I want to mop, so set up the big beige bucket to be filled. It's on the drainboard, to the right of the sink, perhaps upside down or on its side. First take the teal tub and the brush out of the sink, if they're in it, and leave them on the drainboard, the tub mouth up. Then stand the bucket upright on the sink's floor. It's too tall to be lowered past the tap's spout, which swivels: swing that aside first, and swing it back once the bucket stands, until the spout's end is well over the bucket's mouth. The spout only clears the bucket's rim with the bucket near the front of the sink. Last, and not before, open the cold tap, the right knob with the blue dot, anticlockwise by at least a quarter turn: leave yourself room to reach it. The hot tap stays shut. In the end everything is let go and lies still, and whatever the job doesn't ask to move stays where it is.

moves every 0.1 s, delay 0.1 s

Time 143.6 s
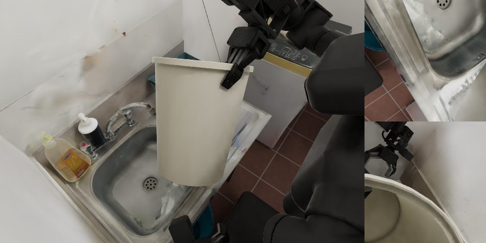C554 R527591340450560438457545578006e602601412 L517677278508574566590466526107e587642213

R489502486500497502495e490494498
R485502482500496502495e487492497
R483502480501495503495e484490495
R480503477502495504495e482488494
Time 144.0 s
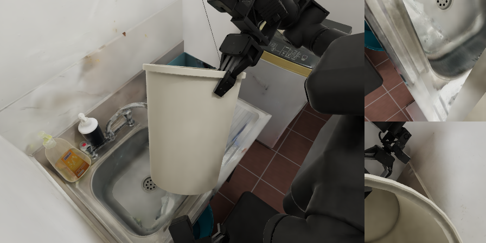C554 R521593333451558435450543576006e596597411 L517677278508574566590466526107e587642213

R479505474502494504495e481486493
R479507472503492505495e480484492
R479508471505491506495e479482491
R479509471506491506495e479480489
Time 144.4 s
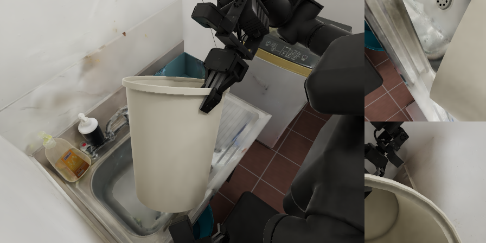C554 R513595324454558433441537572006e590592408 L517677278508574566590466526107e587642213

R481511472507489506495e479479488
R482514474508488506495e480478487
R484516476509488506495e481477486
R486518479511487506495e482476484
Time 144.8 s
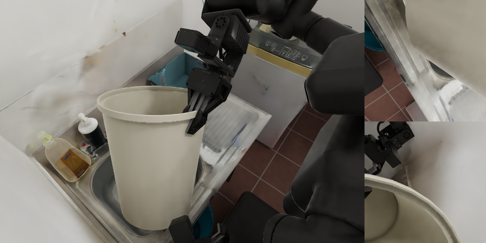C554 R506601313460561431427524564006e581584403 L517677278508574566590466526107e587642213

R488519483513486505495e482476483
R489519487514486504495e483476482
R491520491514487504495e486477482
R493520495514487504495e488478483
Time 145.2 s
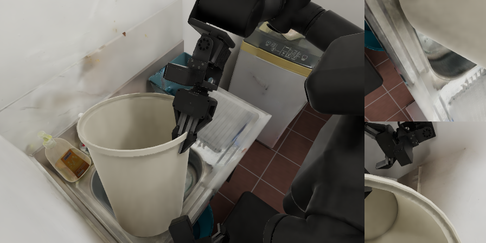C554 R501610306470572437412506548007e574574395 L517677278508574566590466526107e587642213

R495520500515487502495e490480483
R495518504515488501495e490481483
R495515507515490501495e492483484
R496513508514491501495e494485486
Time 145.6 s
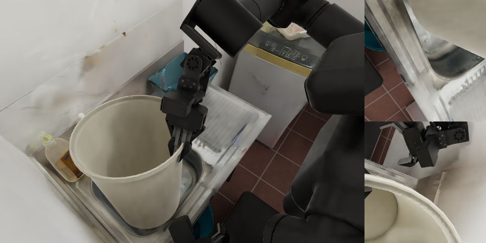C554 R500617306479582447406498533007e570567390 L517677278508574566590466526107e587642213

R497511509512493501495e496487488
R497508509510495501495e497490491
R497505508507496500495e498493493
R497502505504498500495e499496496
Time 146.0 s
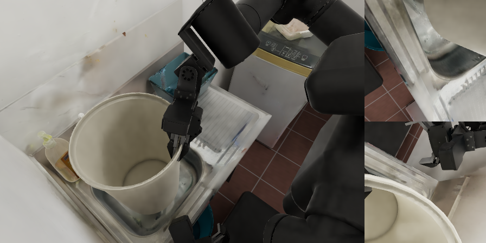C554 R500622310485590459403493521007e568563385 L517677278508574566590466526107e587642213

R497501502e500498499
R498500501
R498499501
R498499502
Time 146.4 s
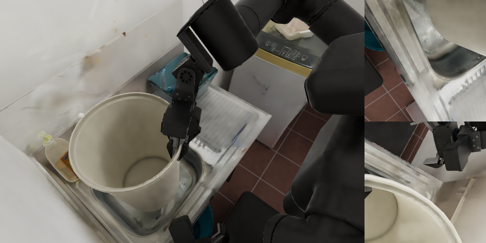C554 R499622310485591461403492521007e568562384 L517677278508574566590466526107e587642213

R498499502
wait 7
R500506500500499501495
R500512501499498502495
R502517501
R504518501499498500495
